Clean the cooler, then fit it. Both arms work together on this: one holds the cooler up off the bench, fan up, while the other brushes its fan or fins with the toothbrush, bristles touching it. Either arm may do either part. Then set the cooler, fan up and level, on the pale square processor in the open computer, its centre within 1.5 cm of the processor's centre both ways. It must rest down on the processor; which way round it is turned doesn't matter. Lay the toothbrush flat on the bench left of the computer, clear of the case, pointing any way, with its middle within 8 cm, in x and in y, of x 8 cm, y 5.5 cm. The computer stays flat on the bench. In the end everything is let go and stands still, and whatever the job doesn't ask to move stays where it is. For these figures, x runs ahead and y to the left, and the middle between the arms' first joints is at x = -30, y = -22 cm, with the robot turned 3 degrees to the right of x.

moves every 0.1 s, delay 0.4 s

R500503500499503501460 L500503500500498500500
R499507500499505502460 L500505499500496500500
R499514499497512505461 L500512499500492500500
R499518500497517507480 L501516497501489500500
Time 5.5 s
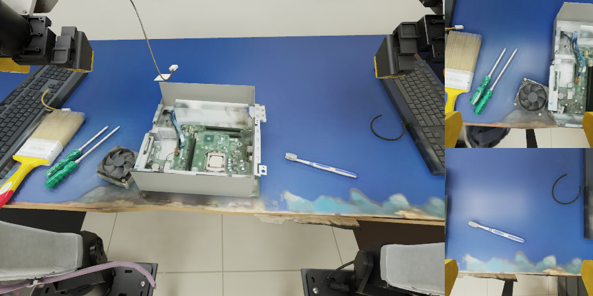C552 R576563336502589546600499499094 L427564343499589546600501500094

R499521500496522508490 L503518495501486500500
R499523500496525509500 L502517494502484500500
R499523500496527509500 L501518495502482501500
R499523499496528509500 L500519494502481501500
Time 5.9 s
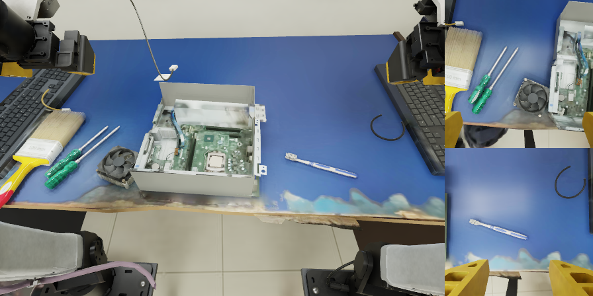C552 R575567336501590543600502494041 L427568343498589545600500504094

R499523499495528509500 L500519494502480501500
R500524500495528509500 L499519494502480500500
R500524501496528509500 L498519495502480500500
R499526501495528509500 L498519495502480501500
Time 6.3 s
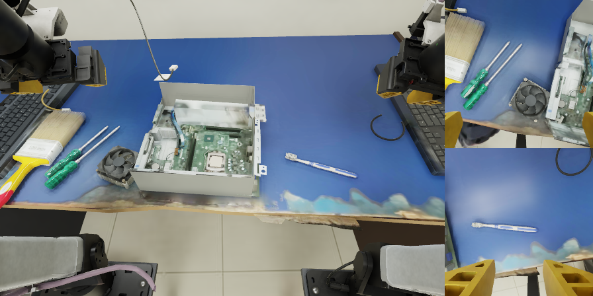C552 R575574336501593537596509475036 L428574343492589545599501516094

R499527501494528509500 L499518495503480501500
R499528501494528509500 L499518495503480501500
R499528501494528510500 L498518495503480501500
R498527501494528510500 L498518496503480501500
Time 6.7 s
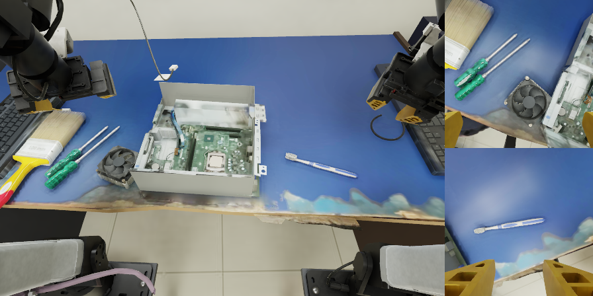C552 R574582335501595531585515450036 L429582341485589542595501533094

R497527501494528510500 L498519496503481501500
R497528501494528511500 L498519496503481502500
R496528501494528511500 L498521496503480502500
R496528501494528511500 L498522497502480502500
